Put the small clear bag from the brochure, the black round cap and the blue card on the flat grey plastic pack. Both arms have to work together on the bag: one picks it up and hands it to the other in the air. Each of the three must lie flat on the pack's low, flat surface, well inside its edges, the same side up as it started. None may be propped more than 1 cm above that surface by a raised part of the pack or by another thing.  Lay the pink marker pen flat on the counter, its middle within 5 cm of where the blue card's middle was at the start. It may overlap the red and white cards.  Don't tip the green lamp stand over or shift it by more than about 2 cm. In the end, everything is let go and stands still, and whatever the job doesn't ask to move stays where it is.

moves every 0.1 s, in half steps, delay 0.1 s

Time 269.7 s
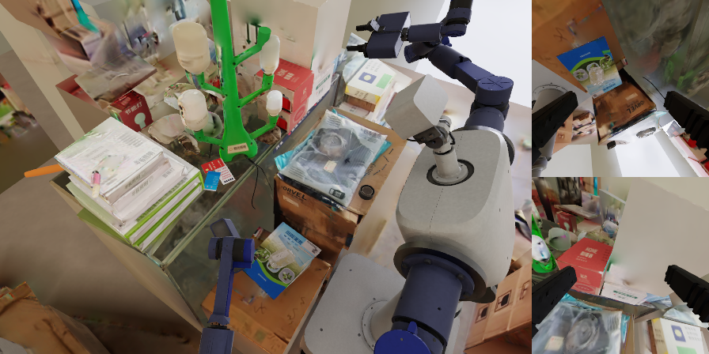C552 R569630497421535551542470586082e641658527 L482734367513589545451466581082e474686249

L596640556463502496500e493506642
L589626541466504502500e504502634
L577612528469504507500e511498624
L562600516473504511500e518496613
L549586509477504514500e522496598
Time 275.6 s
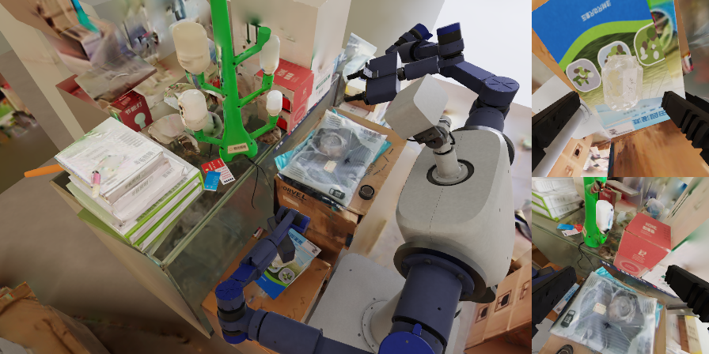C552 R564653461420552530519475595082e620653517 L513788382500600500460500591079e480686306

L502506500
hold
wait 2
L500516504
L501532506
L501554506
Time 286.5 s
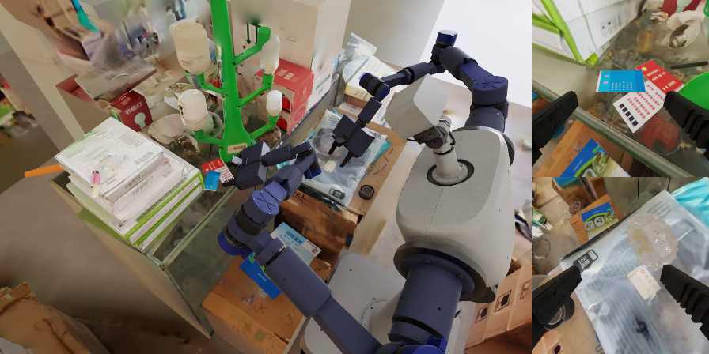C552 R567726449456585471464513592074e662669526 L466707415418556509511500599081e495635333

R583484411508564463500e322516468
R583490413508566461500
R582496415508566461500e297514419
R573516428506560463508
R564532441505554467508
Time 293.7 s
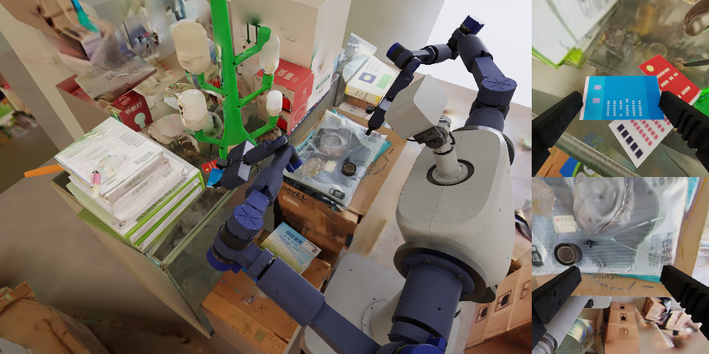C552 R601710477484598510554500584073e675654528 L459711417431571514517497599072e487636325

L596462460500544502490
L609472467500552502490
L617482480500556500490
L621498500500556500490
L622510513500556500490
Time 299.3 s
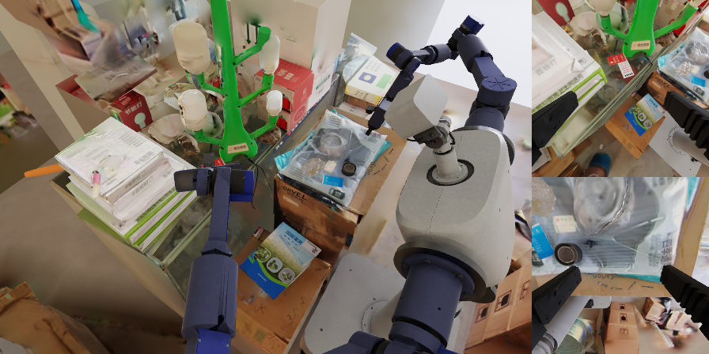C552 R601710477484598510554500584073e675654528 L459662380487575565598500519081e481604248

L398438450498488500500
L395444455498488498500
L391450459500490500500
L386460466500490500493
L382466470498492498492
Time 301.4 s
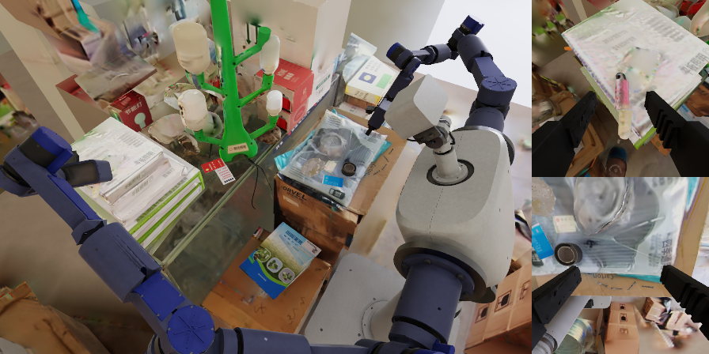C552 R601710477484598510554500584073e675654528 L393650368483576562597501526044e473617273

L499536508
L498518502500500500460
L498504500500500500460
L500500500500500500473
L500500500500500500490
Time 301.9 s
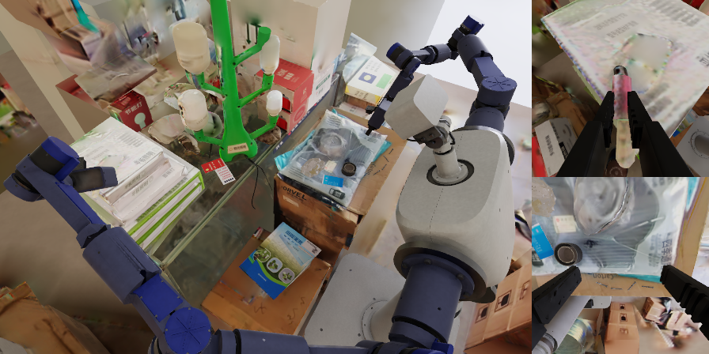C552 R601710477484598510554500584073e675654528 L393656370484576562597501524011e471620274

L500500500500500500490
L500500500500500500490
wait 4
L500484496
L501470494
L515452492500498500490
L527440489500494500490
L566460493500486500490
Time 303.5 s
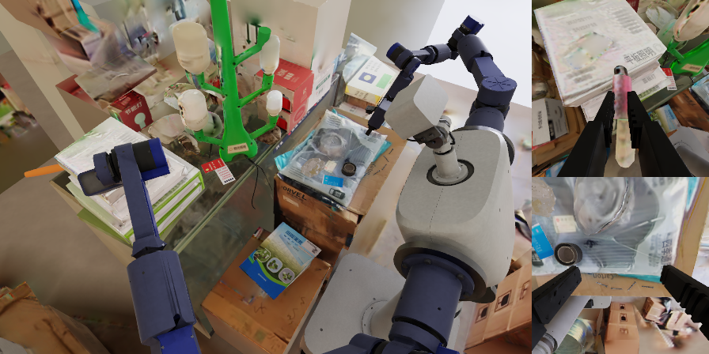C552 R601710477484598510554500584073e675654528 L423648369471577557588499547011e479607252

L606548535498470504490
L595562548498472504490
L582578558498474502490
L571586565498476502490
L567590567498476502490
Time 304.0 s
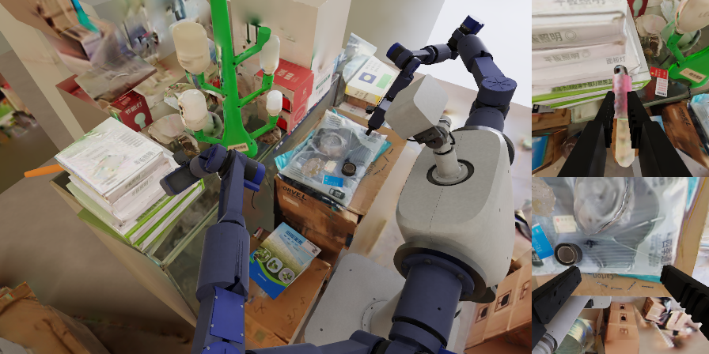C552 R601710477484598510554500584073e675654528 L448663381455576546571499571011e485596262

L567594567496476502490
L554596571496478502490
L540602576498482500490
L512602581498490500490
L491602583
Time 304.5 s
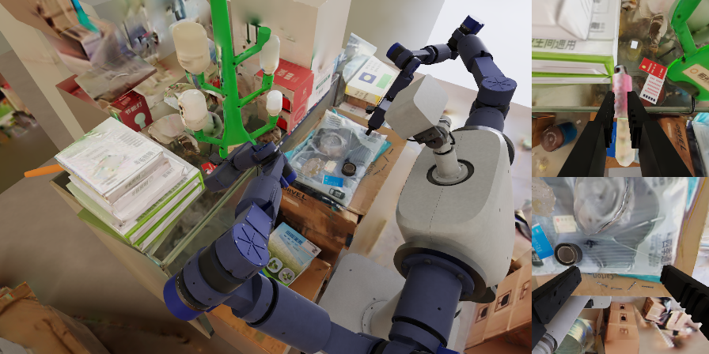C552 R601710477484598510554500584073e675654528 L461688401446576536555499584011e490596294

L479594571
L476586557
L476568539
L480554524
L484540516
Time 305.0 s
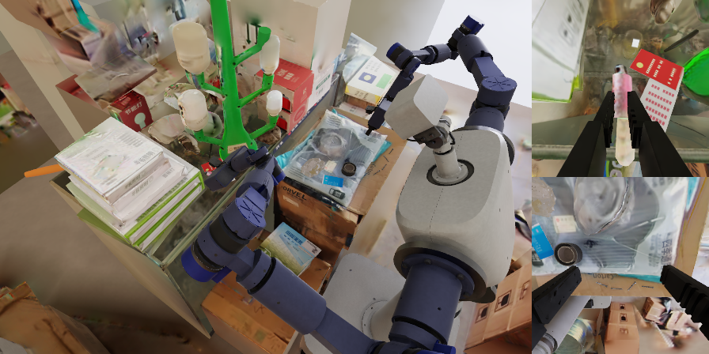C552 R601710477484598510554500584073e675654528 L455709415446576535554500584011e489611313

L487532511
L495518507
L498506502
hold
hold
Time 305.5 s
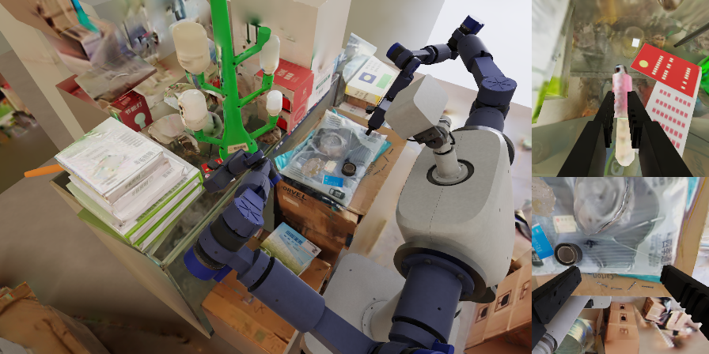C552 R601710477484598510554500584073e675654528 L453714417446577535554500584011e488616316

L500500500500500500520
L500500500500500500520
L500500500500500500514
hold
hold
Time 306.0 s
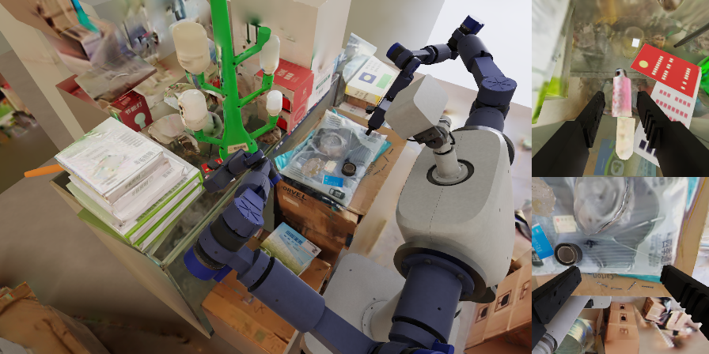C552 R601710477484598510554500584073e675654528 L453714417446577535554500584030e488615315

hold
L508484495
L515470490
L538442476
L557420464
L568414457
L572420454
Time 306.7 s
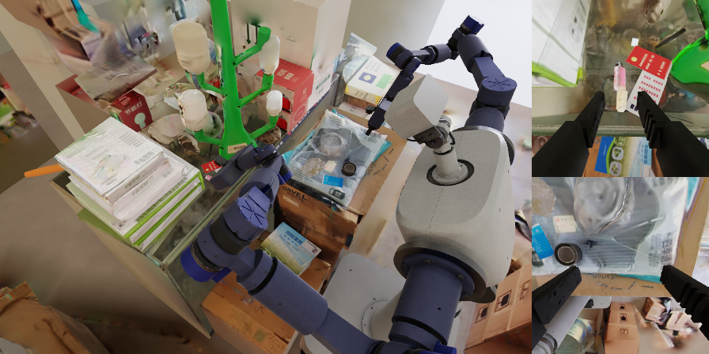C552 R601710477484598510554500584073e675654528 L463702412447577535555500584030e490606310

L551442467
L530462481
L513482491
L504494498
hold
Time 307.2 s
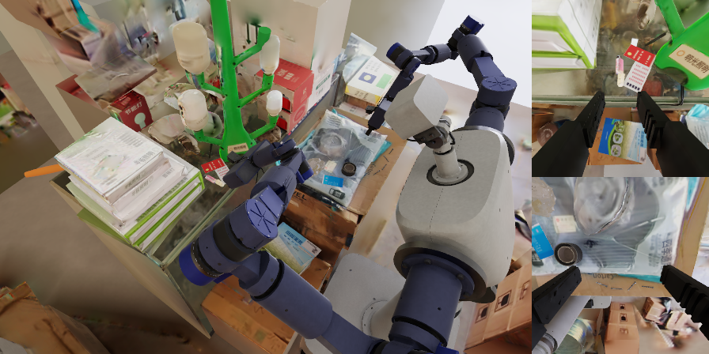C552 R601710477484598510554500584073e675654528 L472691405446577535555500584030e493598304

hold
hold
hold
hold
hold
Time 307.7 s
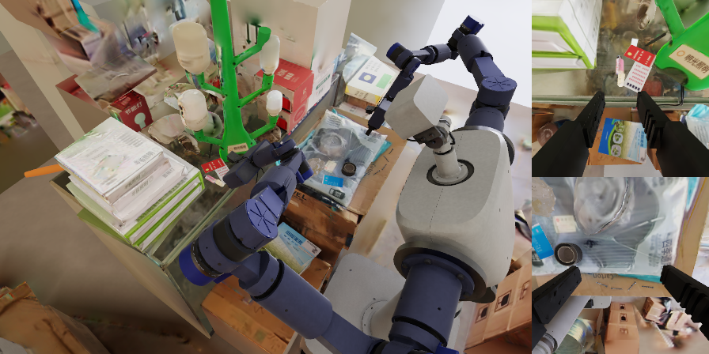C552 R601710477484598510554500584073e675654528 L472691405446577535555500584030e493597304

hold
hold
hold
hold
hold
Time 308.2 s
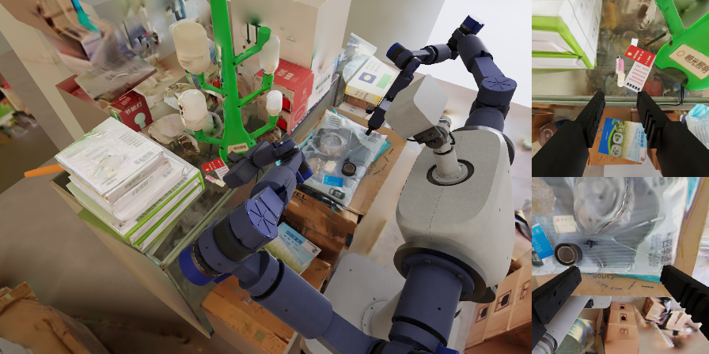C552 R601710477484598510554500584073e675654528 L472691405446577535555500584030e493597304

hold
hold
hold
hold
hold
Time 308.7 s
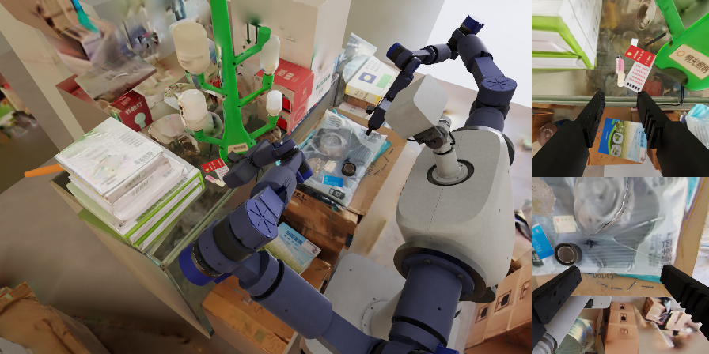C552 R601710477484598510554500584073e675654528 L472691405446577535555500584030e493597304

done
